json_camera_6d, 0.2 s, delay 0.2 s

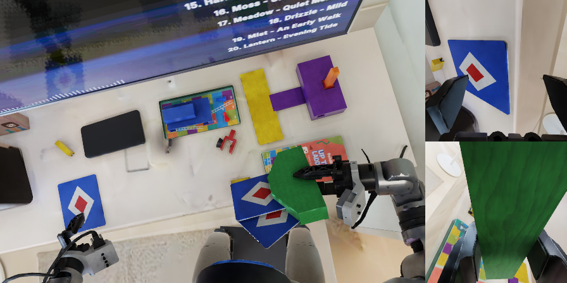R 168 77 728, -94 11 33, -30 -72 -62, 35. L -278 200 853, 2 -47 88, 20 87 45, 81. Camera 850, -12 -18 -98
{"right": {"position": [0.168, 0.077, 0.728], "rotation": [-0.166, 0.682, -0.712, -0.301, -0.723, -0.622], "gripper": 0.035}, "left": {"position": [-0.278, 0.200, 0.853], "rotation": [0.979, -0.166, -0.115, 0.200, 0.869, 0.453], "gripper": 0.081}}

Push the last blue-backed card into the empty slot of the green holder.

{"right": {"position": [0.168, 0.077, 0.728], "rotation": [-0.165, 0.682, -0.712, -0.301, -0.723, -0.622], "gripper": 0.000}, "left": {"position": [-0.288, 0.205, 0.853], "rotation": [0.976, -0.204, -0.077, 0.217, 0.871, 0.442], "gripper": 0.082}}
